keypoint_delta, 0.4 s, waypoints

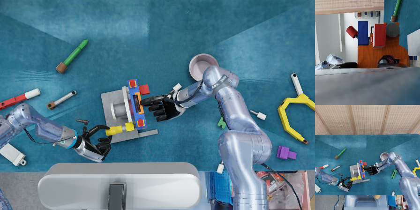R -49 991 166, -98 -1 19, -1 100 0, 35, tips -17 92 118, -34 117 143, -35 76 91, -47 74 74, -61 70 60. L -160 1032 80, 47 55 69, 18 70 -69, 25, tips 8 95 117, 30 113 145, 31 83 91, 43 84 73, 56 79 58. Camera 1152, 0 99 16, 100 0 0

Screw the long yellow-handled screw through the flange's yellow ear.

R500500500500535500500465500t500500501i500499500 L506500501495482518504517484t500500500i500500500
